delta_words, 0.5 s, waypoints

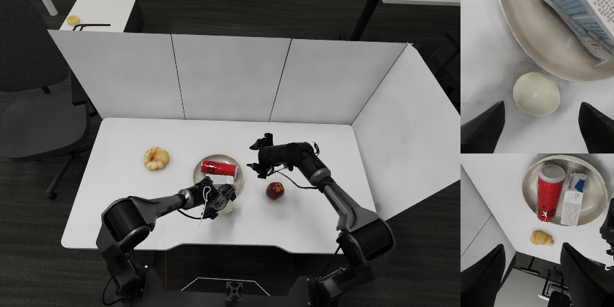R 94 759 447, -49 78 40, -17 36 -92, 52. L -4 931 339, 22 96 17, 73 -28 63, 68. Camera 994, 2 85 52, 100 -2 0

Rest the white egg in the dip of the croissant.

R right 0 tipaway 0 open 1 L right 5 down 35 away 4 tipleft 1 open 1
